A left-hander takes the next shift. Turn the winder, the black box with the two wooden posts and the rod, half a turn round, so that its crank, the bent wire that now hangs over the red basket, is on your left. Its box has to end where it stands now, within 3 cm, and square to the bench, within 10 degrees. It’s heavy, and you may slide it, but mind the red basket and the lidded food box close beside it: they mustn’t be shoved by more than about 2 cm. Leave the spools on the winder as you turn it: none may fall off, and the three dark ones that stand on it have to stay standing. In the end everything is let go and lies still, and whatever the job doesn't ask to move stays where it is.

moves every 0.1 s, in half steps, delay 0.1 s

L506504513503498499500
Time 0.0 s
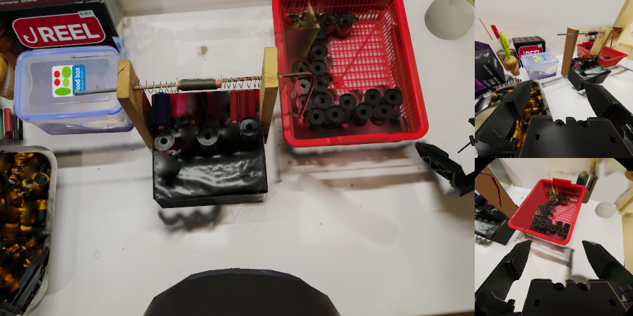C572 R571633301463564567591510541082e577627237 L436630268534525591594496466082e453642204

L513510527504496500500
L535520559509490499493
L550528585511486500493e549528528
L567530598510484502489e558528532
L577528599507484503491
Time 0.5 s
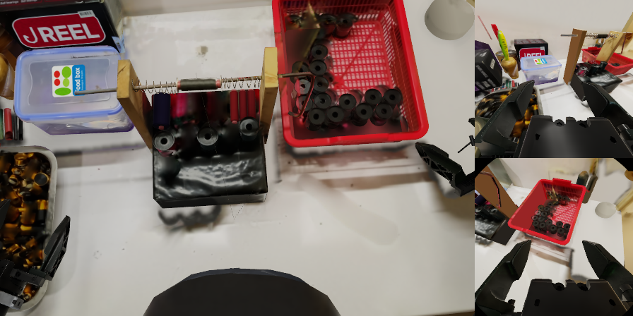C572 R571633301463564567591510541082e577627237 L441634279526520594596495474076e459646208

L586522597505482504488
Re500500500 L559510562502490505492e531508519
L564506560500490506495
Re500500500 L543500539500494504493e511502511
Re500500500 L532498521502498501493e503500503
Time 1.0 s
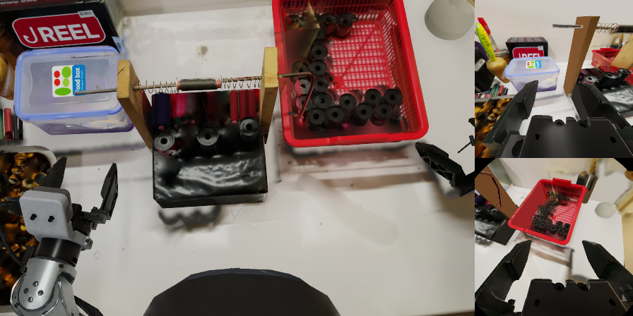C572 R571633301463564567591510541082e577627237 L454640295514520597599496487063e468649214

L537498526501494503500
Re500500500 L538496524e505502509
Re500500500 L528494517e497502507
L537500526499496502500
Re500500500 L538500524e504502517
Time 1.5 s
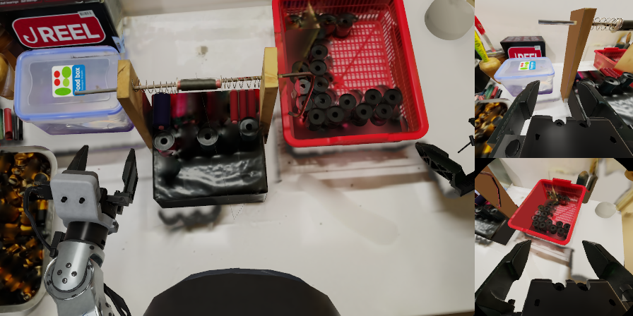C572 R571633301463564567591510541082e577627237 L459641300508521597600498492059e469649215

L537498521498498499500
Re500500500 L522498511e496502509
L527496513500500500500
L520494510
L517492507
